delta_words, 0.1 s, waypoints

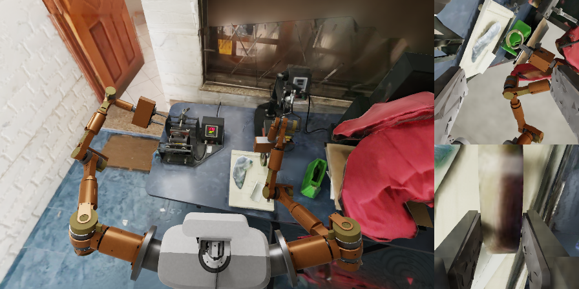R 287 1084 656, 0 100 -5, 100 0 2, 18. L -289 962 813, 91 40 -13, 42 -80 44, 42. Camera 1265, 1 83 56, 100 -1 0

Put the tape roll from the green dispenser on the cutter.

R down 5 tipaway 0 close 5 L right 0 tipnear 1 open 1
